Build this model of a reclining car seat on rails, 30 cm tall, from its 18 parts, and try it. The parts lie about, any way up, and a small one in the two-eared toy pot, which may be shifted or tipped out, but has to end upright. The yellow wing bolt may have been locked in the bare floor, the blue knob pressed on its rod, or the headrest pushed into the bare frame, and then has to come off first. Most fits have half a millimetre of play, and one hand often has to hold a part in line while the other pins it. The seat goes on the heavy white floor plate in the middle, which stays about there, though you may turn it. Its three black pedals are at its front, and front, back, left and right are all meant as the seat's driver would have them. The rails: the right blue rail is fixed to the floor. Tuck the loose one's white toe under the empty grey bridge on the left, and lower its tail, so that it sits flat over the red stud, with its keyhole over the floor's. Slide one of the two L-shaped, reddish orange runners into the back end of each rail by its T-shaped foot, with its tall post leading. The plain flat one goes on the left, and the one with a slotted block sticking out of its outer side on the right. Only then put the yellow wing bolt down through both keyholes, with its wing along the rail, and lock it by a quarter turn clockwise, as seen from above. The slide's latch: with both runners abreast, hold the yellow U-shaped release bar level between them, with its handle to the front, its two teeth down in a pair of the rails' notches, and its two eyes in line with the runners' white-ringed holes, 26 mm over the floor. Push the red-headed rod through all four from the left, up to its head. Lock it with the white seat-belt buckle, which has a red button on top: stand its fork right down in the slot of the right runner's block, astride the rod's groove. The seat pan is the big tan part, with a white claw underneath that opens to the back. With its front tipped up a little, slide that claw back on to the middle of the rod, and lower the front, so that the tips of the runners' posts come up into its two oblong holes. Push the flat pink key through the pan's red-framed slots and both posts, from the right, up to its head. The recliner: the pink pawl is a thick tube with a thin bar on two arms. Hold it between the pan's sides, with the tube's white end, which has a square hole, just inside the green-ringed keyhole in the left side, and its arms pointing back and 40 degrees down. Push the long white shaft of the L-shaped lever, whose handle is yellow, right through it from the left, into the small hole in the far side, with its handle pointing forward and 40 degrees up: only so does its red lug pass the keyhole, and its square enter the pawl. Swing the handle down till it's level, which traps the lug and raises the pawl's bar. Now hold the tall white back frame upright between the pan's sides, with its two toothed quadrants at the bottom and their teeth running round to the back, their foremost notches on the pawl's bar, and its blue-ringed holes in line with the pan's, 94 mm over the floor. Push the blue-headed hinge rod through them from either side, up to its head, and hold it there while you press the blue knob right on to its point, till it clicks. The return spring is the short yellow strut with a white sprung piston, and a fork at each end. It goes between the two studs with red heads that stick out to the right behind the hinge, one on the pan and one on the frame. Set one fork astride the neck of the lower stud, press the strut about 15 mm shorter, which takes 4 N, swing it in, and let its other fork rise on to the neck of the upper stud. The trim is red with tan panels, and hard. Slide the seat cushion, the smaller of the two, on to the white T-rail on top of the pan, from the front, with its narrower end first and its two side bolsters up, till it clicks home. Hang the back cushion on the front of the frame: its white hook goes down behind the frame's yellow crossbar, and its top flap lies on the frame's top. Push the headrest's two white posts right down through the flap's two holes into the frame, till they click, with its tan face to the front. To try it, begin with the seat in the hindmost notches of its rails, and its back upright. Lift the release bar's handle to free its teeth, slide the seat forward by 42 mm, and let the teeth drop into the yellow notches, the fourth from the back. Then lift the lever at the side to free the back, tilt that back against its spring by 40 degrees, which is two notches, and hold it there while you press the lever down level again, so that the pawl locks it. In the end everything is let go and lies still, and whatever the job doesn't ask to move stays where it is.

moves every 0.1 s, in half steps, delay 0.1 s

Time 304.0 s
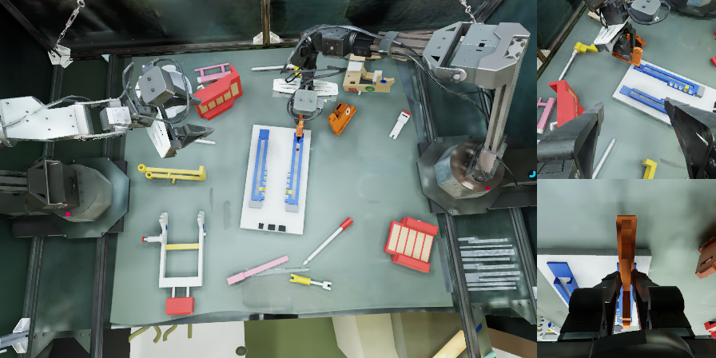C575 R517706344496588453599499489008 L466658328577556532541496409063

R500510500
R500508498
R500508500
R500510498
R500508500
R500508500
R502508498
R500508500
R500508500
R500508500
R500512498
R500514496
R498514494
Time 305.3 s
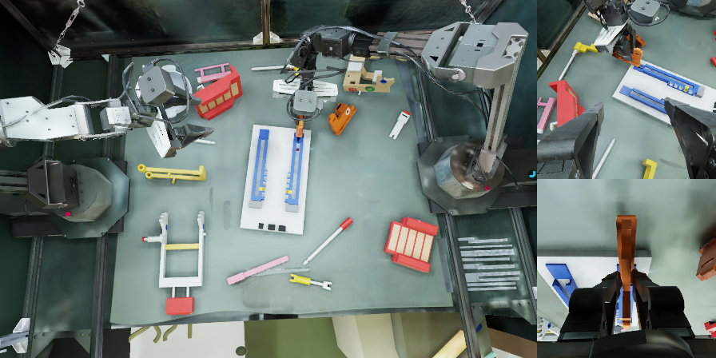C575 R517707344496588453599499489008 L466658328577556532541496409063

R500518492500502498493
R500518492
R501516490
R499512486
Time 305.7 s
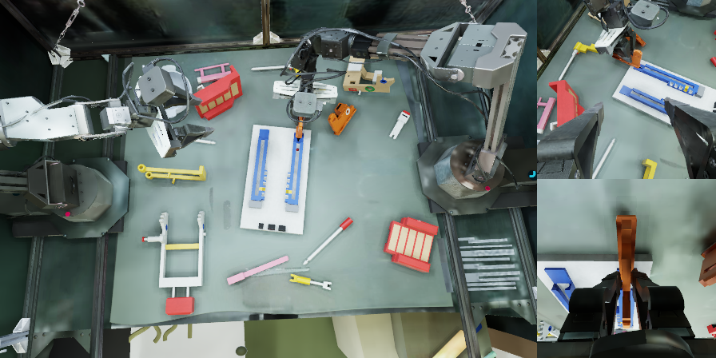C575 R517709344495588454599499488008 L466658328577556532541496409063

R499510482
R499510478
R500508474
R498508470
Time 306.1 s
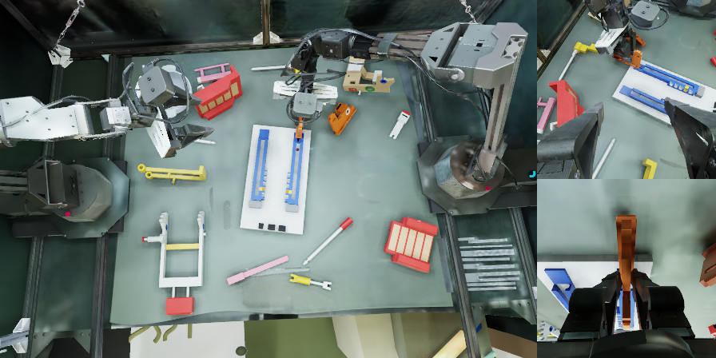C575 R517709344494588454599499487008 L466658328577556532541496409063

R498510466
R498510466
R498510466
R498508472
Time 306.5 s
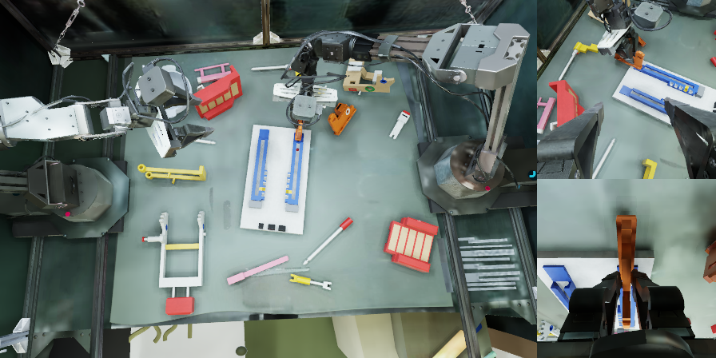C575 R516709342494588454599500487008 L466658328577556532541496409063

R501510476
R501508480
R501510480
R501510480
R499508480
R501510480
R501510480
R499510480
R501510480
R501510480
R501510478
R501508480
R501510480
R499508480
R501508484
R503510488
R504510492
R506510496
R506510494
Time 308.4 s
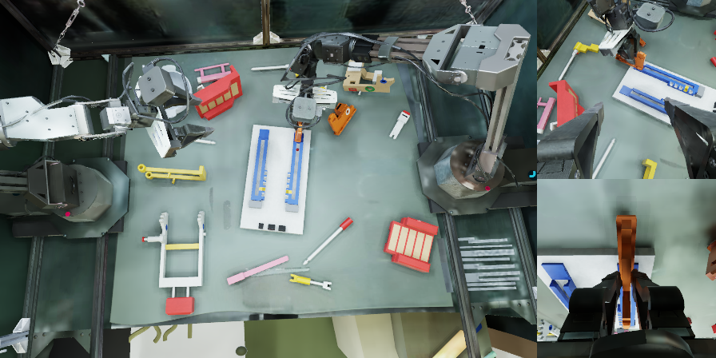C575 R517709341494588454599500487008 L466658328577556532541496409063

R504510492
R505510490
R505510486
R505510484
R503510482
R503510482
R503510482
R503510482
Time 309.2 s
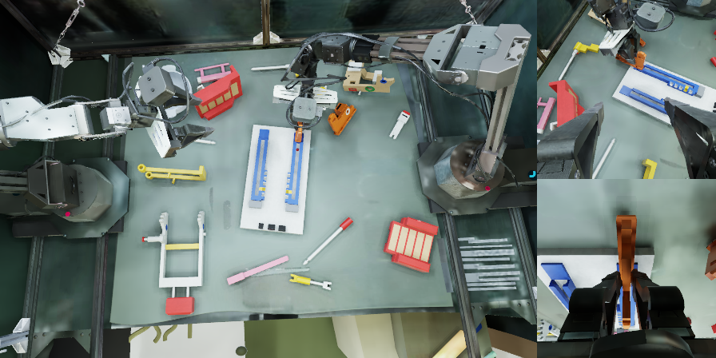C575 R517709341494588454599500487008 L466658328577556532541496409063

R501508482
R503510482
R503510482
R503510482
R503510482
R503510482
R503510482
R503510482
R503510482
R501510482
R503510484
R503508486
R503506488
R503506486
R503506488
R503506488
R501506484
R501506486
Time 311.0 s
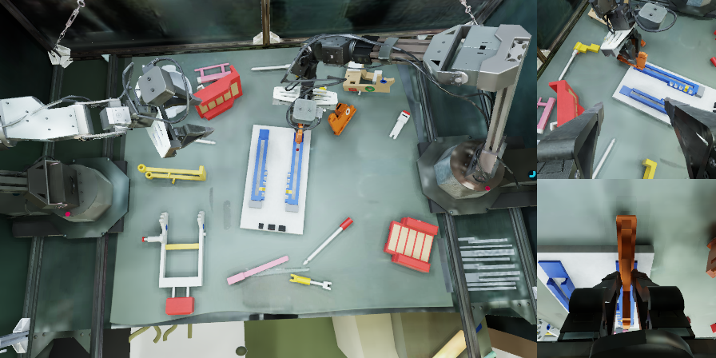C575 R517709340495588454599499487008 L466658328577556532541496409063

R501506484
R501504484
R501504484
R501506484
R501504486
R501506488
R501504488
R501504486
R499504488
R501504488
R501504488
R501504488
R501504488
R501506488
R501504488
R501504488
R501506488
R501504484
R499504480
R498504472
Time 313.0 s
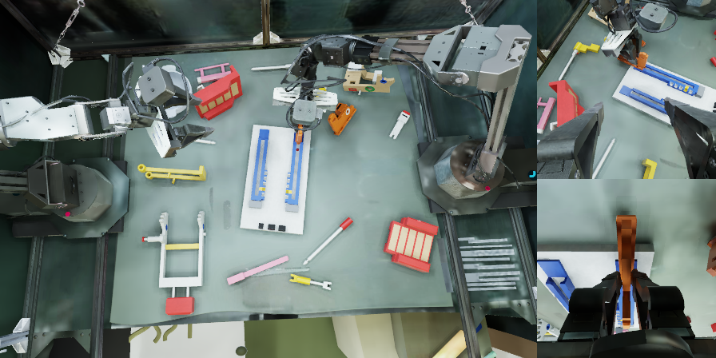C575 R517709340495588454599499487008 L466658328577556532541496409063

R498504466
R495504456
R495504450
R495504452
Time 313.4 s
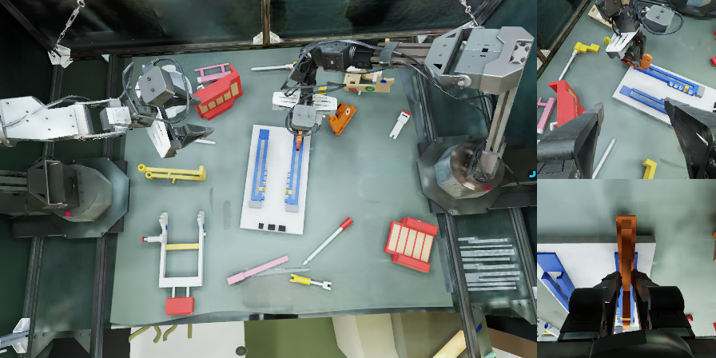C575 R516709335495588453599499488008 L466658328577556532541496409063

R495502452
R495504452
R497504452
R498504464
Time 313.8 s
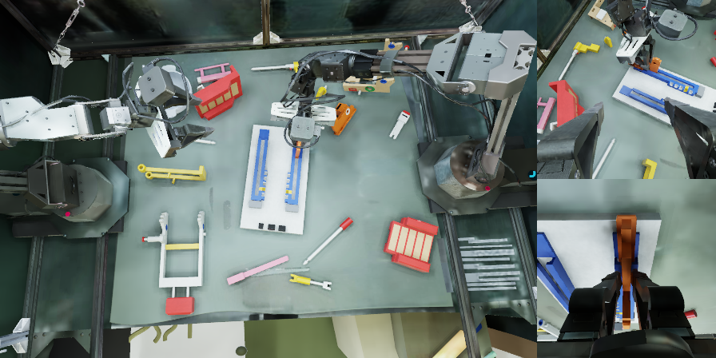C575 R515709329495588453599499488008 L466658328577556532541496409063

R498502468
R498502470
R498502468
R500502472
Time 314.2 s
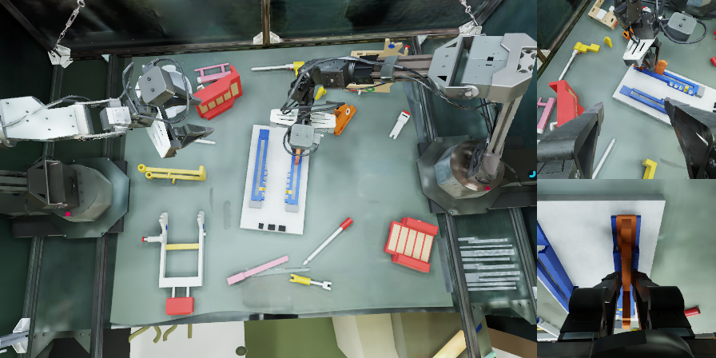C575 R515709325495588453599499488008 L466658328577556532541496409063

R500504474
R500502476
R500502476
R500504474
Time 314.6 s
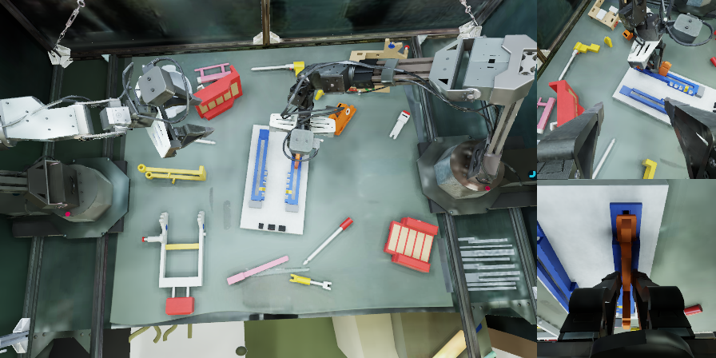C575 R515709322495588453599499488008 L466658328577556532541496409063

R500502476
R501502482
R501502484
R501502488
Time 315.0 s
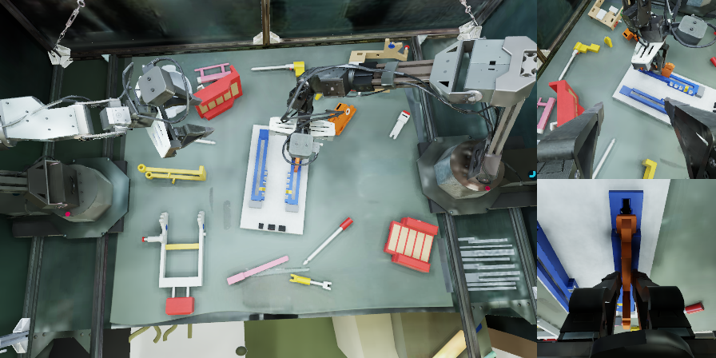C575 R514709321495588453599499488008 L466658328577556532541496409063

R501504488
R500502492
R500502496
hold
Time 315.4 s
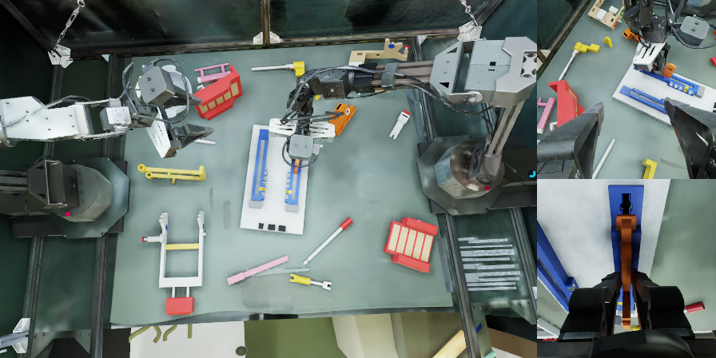C575 R514709320495588453599499488008 L466658328577556532541496409063

R502504496
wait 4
R502502496
R502502496
hold
R500502494
R500502492
R499502488
R499502488
R499502492
R500500496
hold
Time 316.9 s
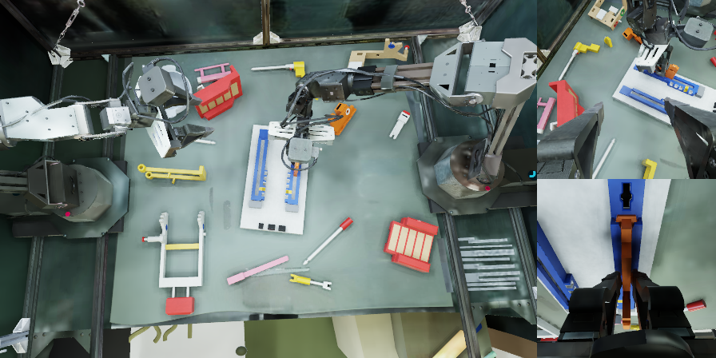C575 R514709318496588453599499488008 L466658328577556532541496409063

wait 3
R500502498500500500515
R500502498500500500515
R500500500500500500511
R497498510
R495496514
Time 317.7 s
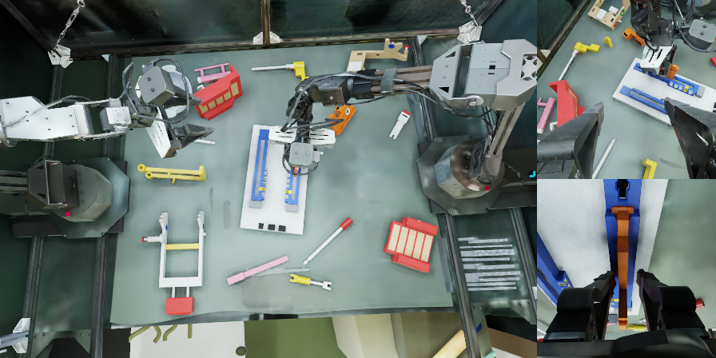C575 R515710316497588453599498490021 L466658328577556532541496409063

R495496514
R495496516
R495496516
R495498516
R495496514
R495496514
R495498516
R495496516
R495496516
R495496516
R495496516
R495496514
R497498512
R497498514
R495496514
R497498514
R497486518 L490500495
R497476522 L482498493
R504456536500504496500 L469502486
R505438550500506494500 L461508482500502502500
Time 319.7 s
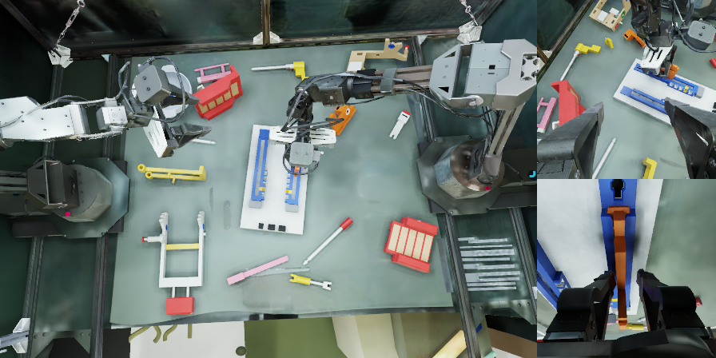C575 R516708316500588452599494490021 L463656328577555532541496409063

R516434569501512486500 L465512480
R527436582503518480500 L469512484
R522452567503514486500 L481514487
R522464569503516484509 L490512493
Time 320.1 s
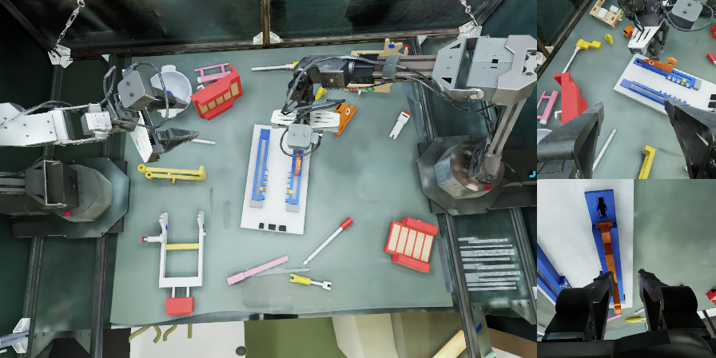C575 R521701326508587451597481483022 L458656326577555532540496409063

R528470572503520480509 L494512496
R522476560503516484506 L496512496
R528486566503518482500 L496514496
R536490570503520476500 L498512496
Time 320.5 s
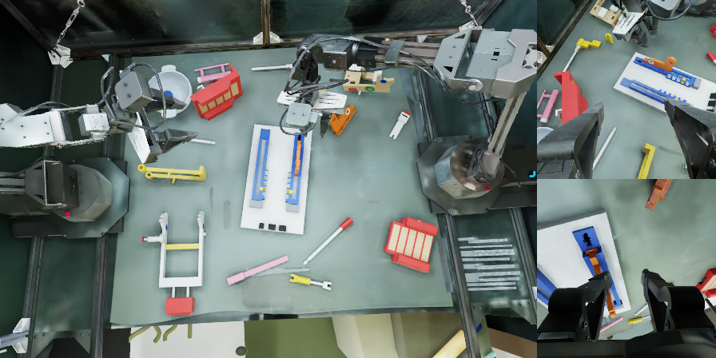C575 R526698334515586452592470474031 L458656326577555532540496409063

R525490556503516482500 L498512496
R530488562503518482500 L498512496
R538486566503520476500 L498510496
R548488573504524470500 L496512498
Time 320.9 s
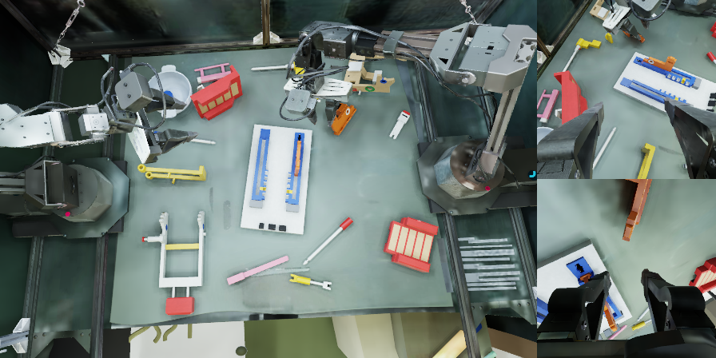C575 R533697342523584451582456464031 L458656326577555532540496409063

R548488573504524472500 L496512496
R533490554503516482500 L498512496
R520506539503510490500 L498512496
R512520531502508494500 L498510496
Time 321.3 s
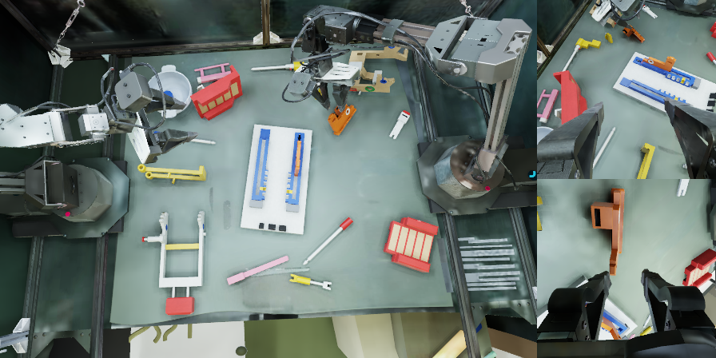C575 R540697350530580449570445455031 L458656326577555532540496409063

R510524529502506496500 L498510496
R510520527502506498500 L498510496
R507516522 L498512498
R505516516 L498510498
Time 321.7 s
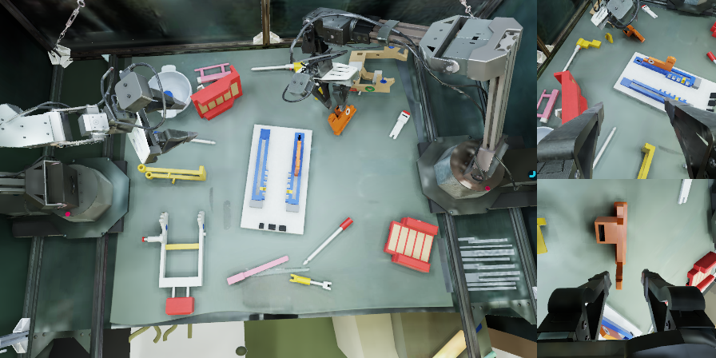C575 R541701352531580449568443454031 L458656326577555532541496409063

R503516512 L498512496
R503516512 L498510496
R505516512 L498510498
R505512512 L498512496
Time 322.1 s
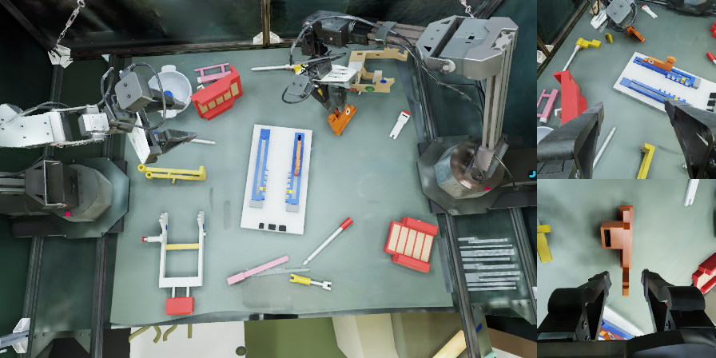C575 R540704352531580449568443453031 L458656326577555532541496409063

R505506512 L498512498
R503502512 L498510496
R505500512 L498510498
R505500512 L498510498
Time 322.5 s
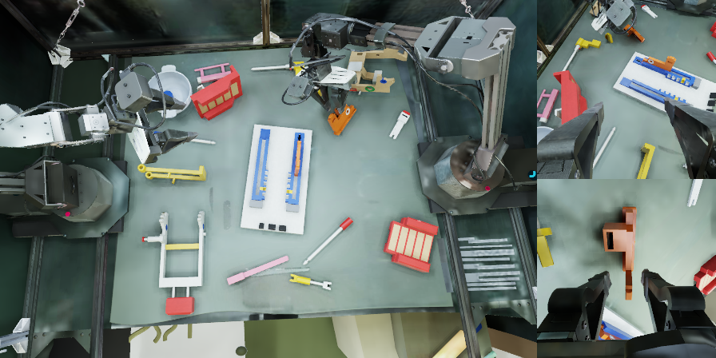C575 R541705352531580449567443453031 L458656326577555532541496409063

R505498512 L498512496
R505498512 L498510498
R505498512 L498510498
R503498512 L498510496
R505498512 L498510498
R503498510 L498512496
R501498508 L498510496
R502498506 L498510498
